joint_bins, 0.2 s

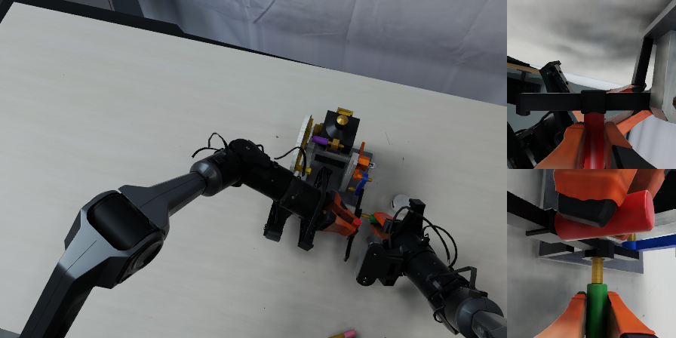R joints 2 113 -39 -47 -37 -45, 404 -184 53, 67 45 -59, 68 -5 73, 14. L joints -21 142 -99 -85 63 -71, 372 -127 85, -13 -92 -36, 97 -6 -22, 13. Camera 68 -32 895, 41 10 -91, 25 -97 0

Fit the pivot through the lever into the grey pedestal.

132 128 128 133 128 126 23 129 127 129 128 129 128 0
